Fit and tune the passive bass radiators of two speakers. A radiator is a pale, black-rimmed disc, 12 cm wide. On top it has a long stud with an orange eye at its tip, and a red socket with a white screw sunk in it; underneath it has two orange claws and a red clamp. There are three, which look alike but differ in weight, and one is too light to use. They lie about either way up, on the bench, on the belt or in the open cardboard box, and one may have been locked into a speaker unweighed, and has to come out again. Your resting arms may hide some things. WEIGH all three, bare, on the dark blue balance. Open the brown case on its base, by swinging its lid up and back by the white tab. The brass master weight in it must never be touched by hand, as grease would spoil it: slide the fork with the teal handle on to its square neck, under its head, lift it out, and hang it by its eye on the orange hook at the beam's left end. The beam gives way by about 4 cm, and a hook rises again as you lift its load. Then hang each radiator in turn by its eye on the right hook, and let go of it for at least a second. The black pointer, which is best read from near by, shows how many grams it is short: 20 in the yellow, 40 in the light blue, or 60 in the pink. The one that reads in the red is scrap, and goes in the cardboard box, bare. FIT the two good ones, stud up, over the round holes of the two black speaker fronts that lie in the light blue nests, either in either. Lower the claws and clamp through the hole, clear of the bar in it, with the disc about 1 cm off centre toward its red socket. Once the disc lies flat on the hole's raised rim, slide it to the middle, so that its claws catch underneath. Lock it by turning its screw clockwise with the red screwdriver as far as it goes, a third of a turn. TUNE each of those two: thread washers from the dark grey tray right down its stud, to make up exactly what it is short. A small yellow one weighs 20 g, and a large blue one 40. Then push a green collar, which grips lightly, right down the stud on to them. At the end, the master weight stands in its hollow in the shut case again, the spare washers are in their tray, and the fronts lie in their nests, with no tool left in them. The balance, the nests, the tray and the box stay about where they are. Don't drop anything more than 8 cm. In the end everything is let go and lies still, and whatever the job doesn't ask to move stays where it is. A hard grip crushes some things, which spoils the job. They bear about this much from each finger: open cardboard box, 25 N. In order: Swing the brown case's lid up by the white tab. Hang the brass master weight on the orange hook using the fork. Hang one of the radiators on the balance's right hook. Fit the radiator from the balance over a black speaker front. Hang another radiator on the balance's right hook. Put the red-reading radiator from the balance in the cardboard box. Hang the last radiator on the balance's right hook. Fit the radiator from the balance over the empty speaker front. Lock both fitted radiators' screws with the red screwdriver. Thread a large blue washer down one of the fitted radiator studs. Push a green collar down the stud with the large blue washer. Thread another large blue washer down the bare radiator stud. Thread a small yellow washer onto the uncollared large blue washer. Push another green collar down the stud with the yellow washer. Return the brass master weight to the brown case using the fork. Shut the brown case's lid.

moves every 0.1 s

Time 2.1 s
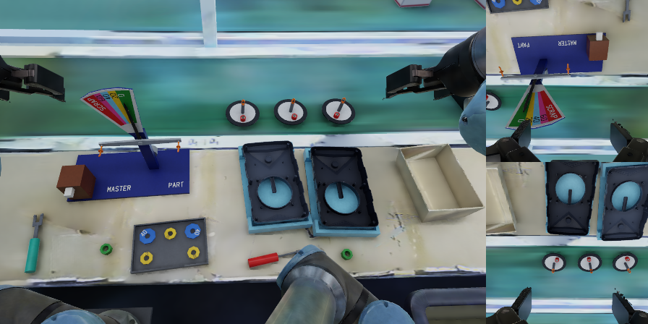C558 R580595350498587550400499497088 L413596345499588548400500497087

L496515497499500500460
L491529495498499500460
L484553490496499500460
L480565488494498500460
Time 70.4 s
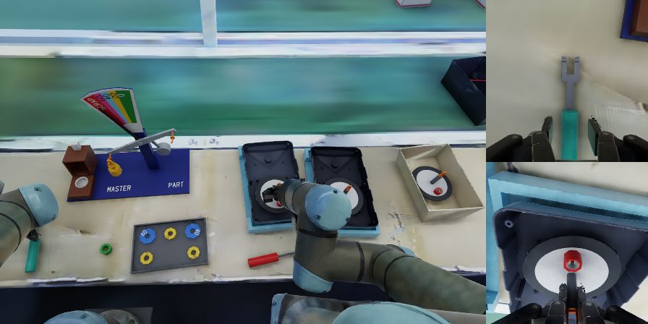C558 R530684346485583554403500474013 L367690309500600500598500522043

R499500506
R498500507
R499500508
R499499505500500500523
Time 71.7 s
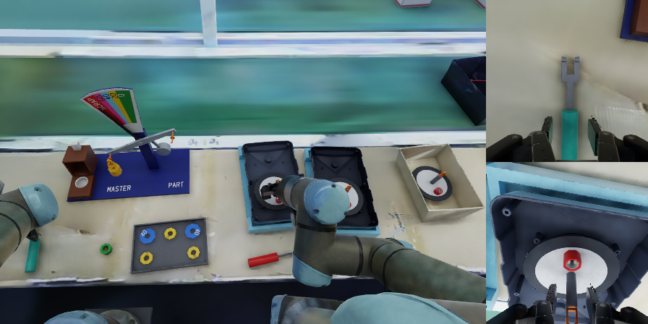C558 R530682347485583554404499474036 L367690309500600500598500522043

R505471482
R504474481
R503484488
R501493495
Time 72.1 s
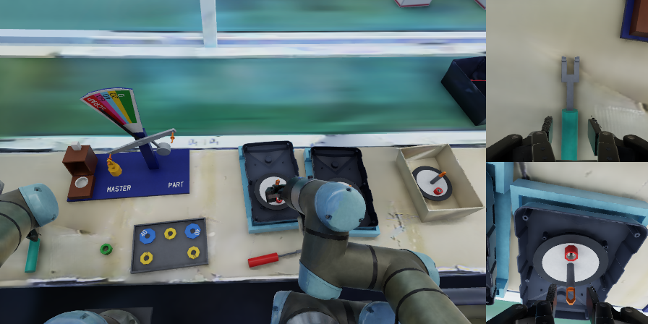C558 R531674342485583554404499474036 L367690309500600500598500522043

hold
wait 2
R499501494497496495508
R497502488494492491508
R495503477489486483508
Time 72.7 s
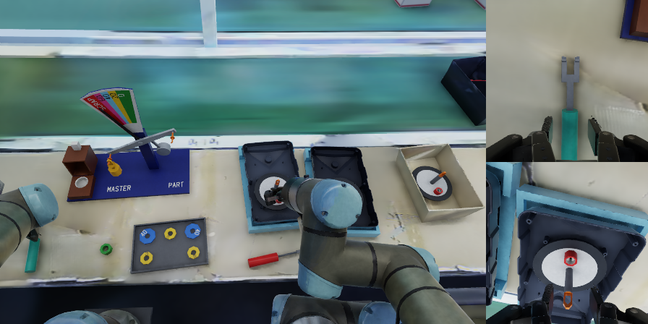C558 R531674339488586549405505468044 L367690309500600500598500522043

R493503471486483479500
R492503466484480474500
R492503466483479473500
R492505465483479473500
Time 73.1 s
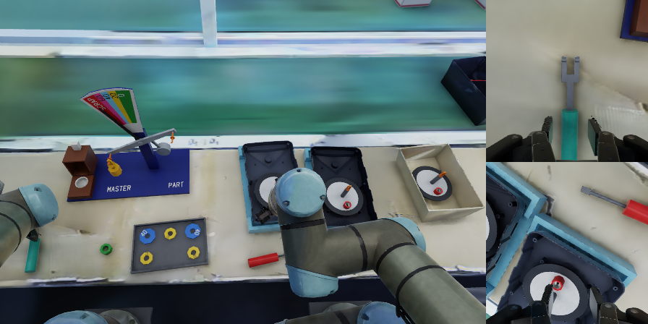C558 R529675329504594534418522447044 L367690309500600500598500522043

R492504465483479473500
R492506466483479473500
R492507468483478473500
R491510471483478473500
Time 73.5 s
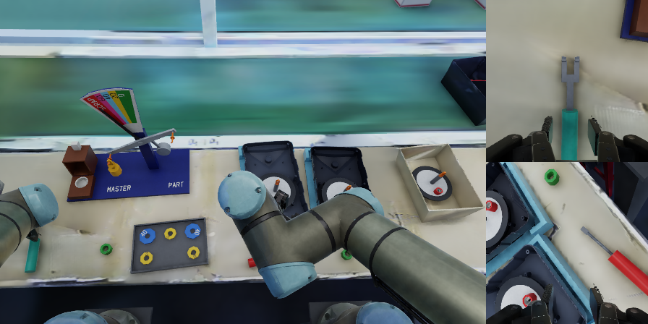C558 R526677317530594518446533423044 L367690309500600500598500522043

R490511472483478473500
R489513475483479473500
R489515476483479473500
R489518478483479473500
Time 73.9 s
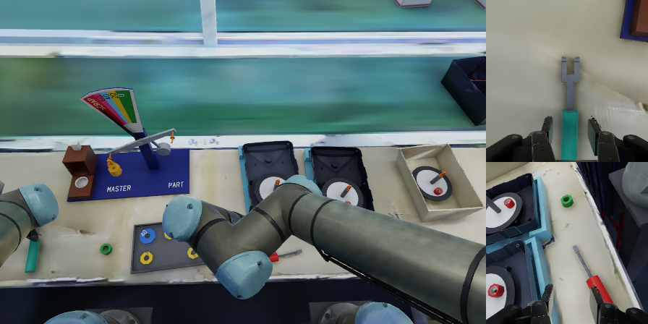C558 R522683306559580512484526405044 L367690309500600500598500522043

R488519479483479473500
R488520482483480474500
R487521485484480476500
R490518489488484481500
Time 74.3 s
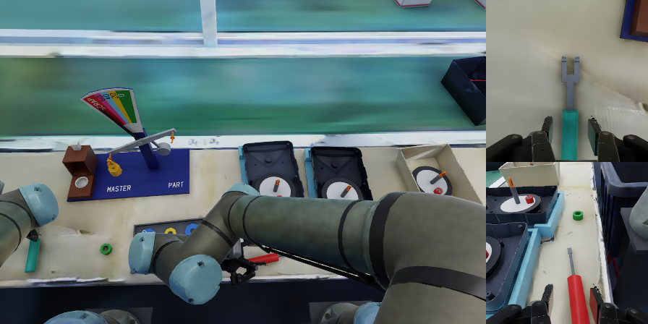C558 R518690300579560516514507401044 L367690309500600500598500522043

R492514492491488485500
R497507496496494492500
R499503499498497497500
hold
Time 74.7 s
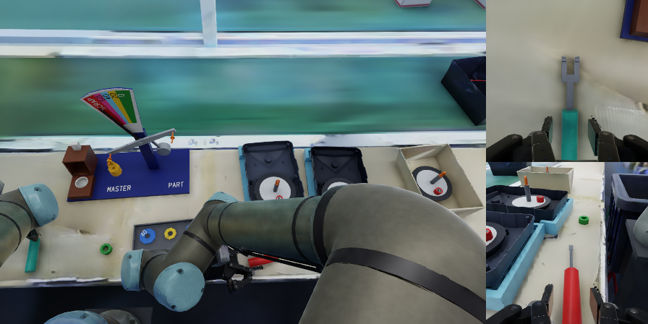C558 R517692298583553519522500403044 L367690309500600500598500522043

hold
hold
hold
R507504501
R514509502
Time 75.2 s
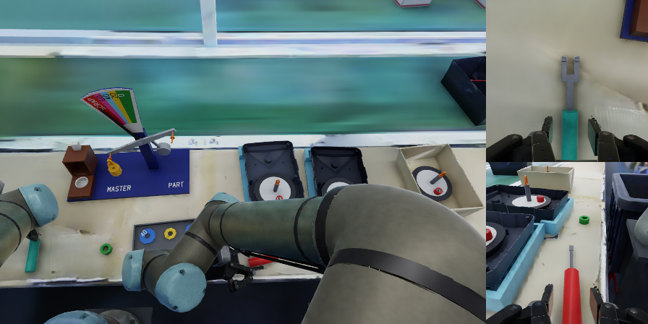C558 R518693299583553519523500403044 L367690309500600500598500522043

R519512503
R519512503
R515509503
R511507502
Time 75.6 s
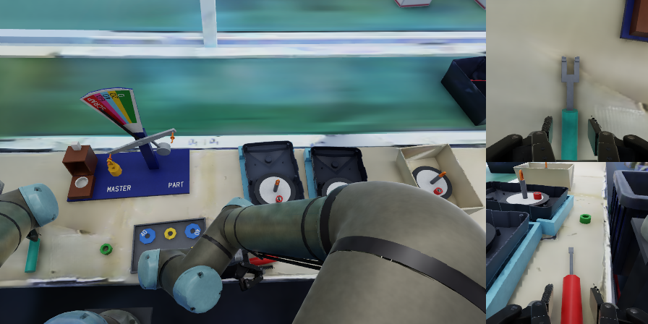C558 R524697300582553519523500403044 L367690309500600500598500522043

R505504501500500499460
R503503500500500499460
R501501500500500500460
R500500500500500500473
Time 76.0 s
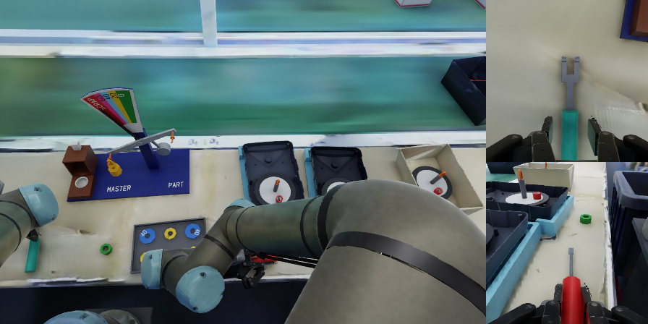C558 R525698300583553519523500403022 L367690309500600500598500522043

R500500500499500500478
R500500500499500500478
R500501500500500500478
hold
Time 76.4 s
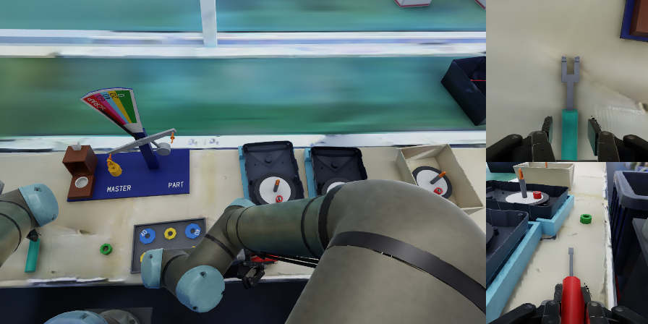C558 R525698300583553519522500403022 L367690309500600500598500522043

hold
hold
hold
R500487501499500502490
R500474502499500504490
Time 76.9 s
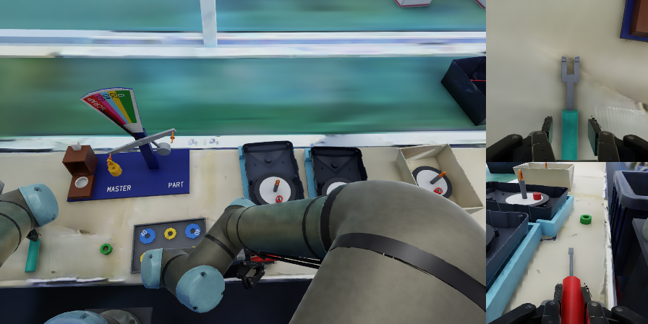C558 R525695300582554519522500403022 L367690309500600500598500522043

R499459509496500515490
R499456516494499525490
R498452522492499534490
R498453523492499536490
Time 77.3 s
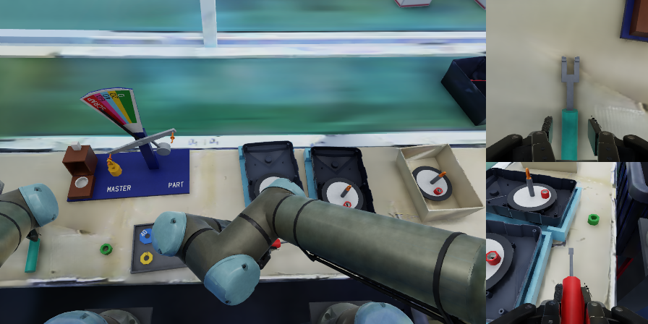C558 R524680306562578514523499403022 L367690309500600500598500522043

R498452523492499537490
R498453524492499537490
R501457526492499537490
R503462530492500537490
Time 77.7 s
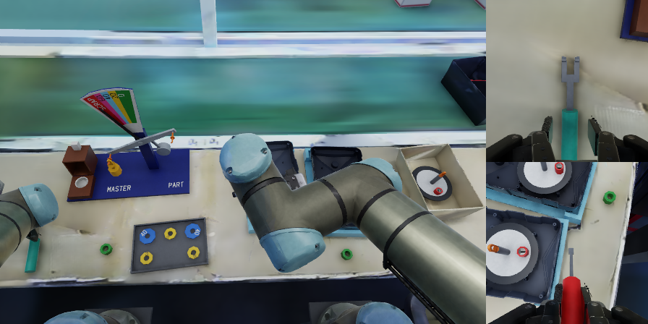C558 R524664315520598503525498403022 L367690309500600500598500522043

R509472534493500537490
R512478538493500537490
R518488542493499537490
R521493544492499536490
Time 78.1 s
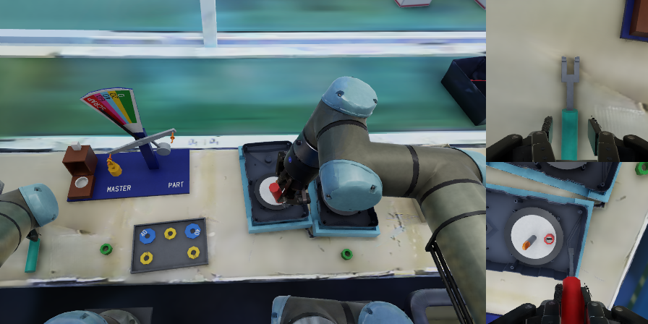C558 R528657329474596493526499403022 L367690309500600500598500522043

R520502539493499530490
R516506532495499525490
R509515518497500514490
R504520509499500507490
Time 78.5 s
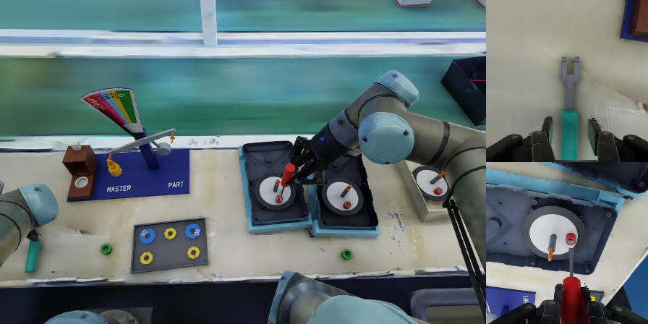C558 R533660339449585486526500403022 L367690309500600500598500522043

R500515501
R500507500
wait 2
R500503499
R499506499500500499490
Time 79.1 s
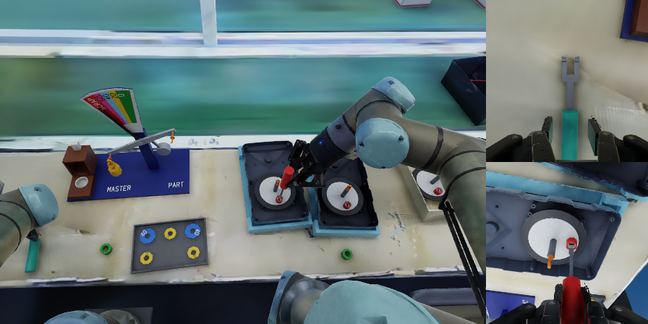C558 R533663339449585486526500404022 L367690309500600500598500522043

R499508499
R499508500
R500508500
R500508500
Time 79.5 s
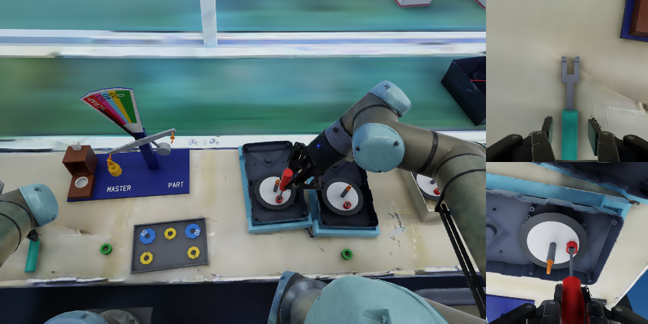C558 R533666339450585486526500403022 L367690309500600500598500522043

R500505499500506500490
R500502499500511500490
R500500500500522500490
R500500501500528500490
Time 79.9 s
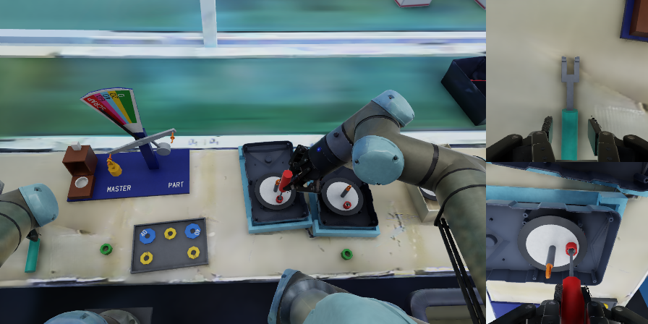C558 R533667339449585492515500401022 L367690309500600500598500522043

R500500501500534500490
R500499501501535500490
R499499500501536500490
R499499500500536500490
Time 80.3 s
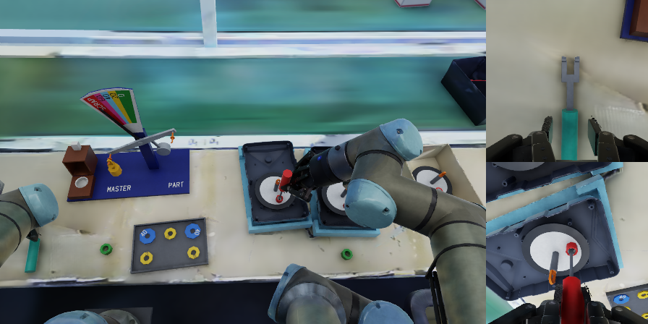C558 R533667339451585518466500406022 L367690309500600500598500522043

R499500500500536500490
R500500500500535500490
R500500499500535499490
R500500499500535500490
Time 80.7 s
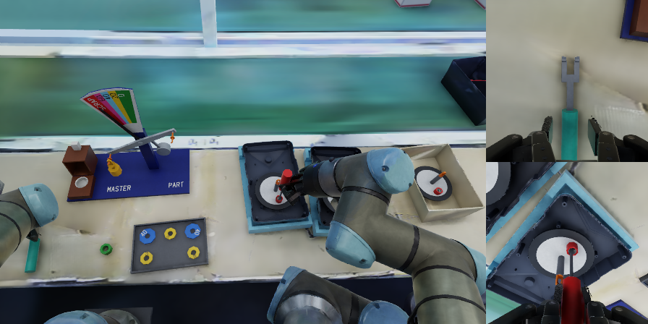C558 R532667339464586537429500430022 L367690309500600500598500522043

R499500499500536500490
R499500500500536500490
R499500500500535500490
R500501500500535500490
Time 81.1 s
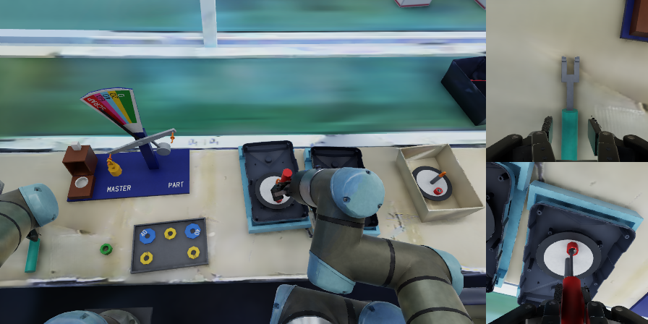C558 R532666339484586549405500468022 L367690309500600500598500522043

R500501499500535500490
R499500499500536500490
R499499500500536500490
R499499500500536500490
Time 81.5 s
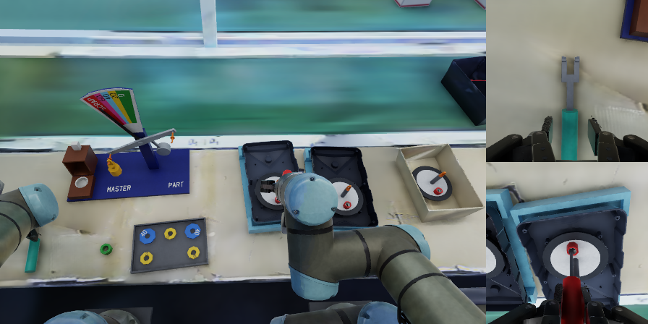C558 R532667339507586551401500513022 L367690309500600500598500522043

R499500501500534500490
R499500501500533499490
R499500501501529499490
R500499501501525500490
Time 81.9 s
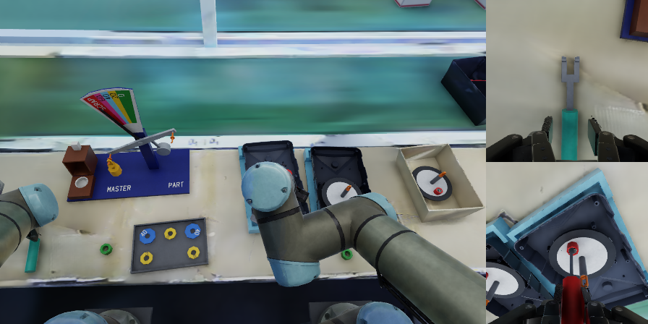C558 R532667339527585545413501550022 L367690309500600500598500522043

R500499500501520500490
R500499501500517500490
R500499500500510500490
R500500501500505500490
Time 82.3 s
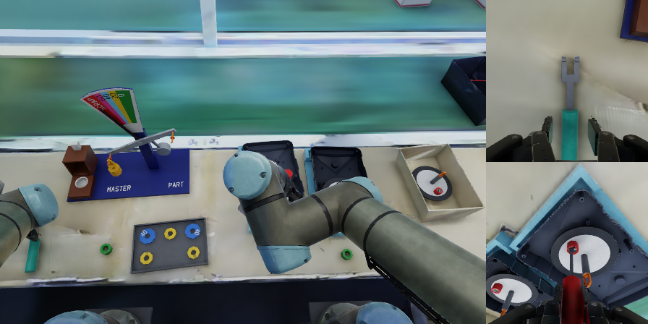C558 R532667339534585539424500565022 L367690309500600500598500522043

R500499500500496500490
R500498499500490500490
R501493499500489500490
R501488499500494500490
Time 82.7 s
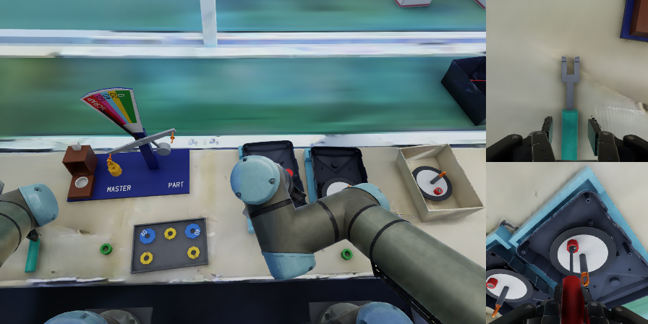C558 R532666339530585542418501558022 L367690309500600500598500522043

R500484500
R500481501
R499488501
R500494500
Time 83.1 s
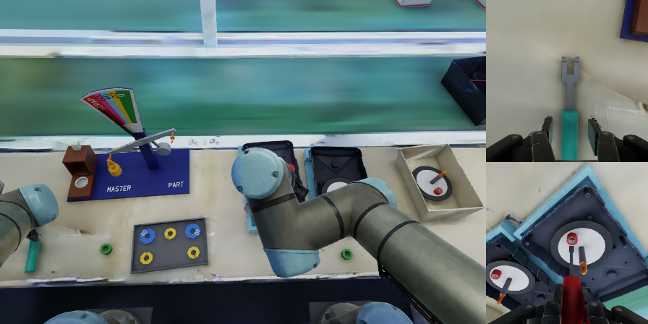C558 R532661339530585542418501557022 L367690309500600500598500522043

hold
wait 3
R504489500500502500490
R509477499500504500490
R532478497501515499490
